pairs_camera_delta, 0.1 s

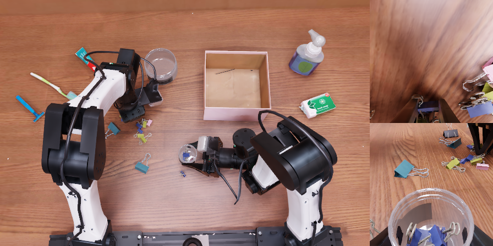R 12 93 898, -94 -3 34, 15 -93 34, 50. L -160 -28 960, 0 34 94, 42 85 -31, 18. Camera 908, -1 -33 -94

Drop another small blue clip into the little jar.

R: position x=+0 y=+0 z=+0 grip=-6 | L: position x=+2 y=-14 z=-9 rotation rx=-0.5 ry=+0.1 rz=+0.0 grip=-5
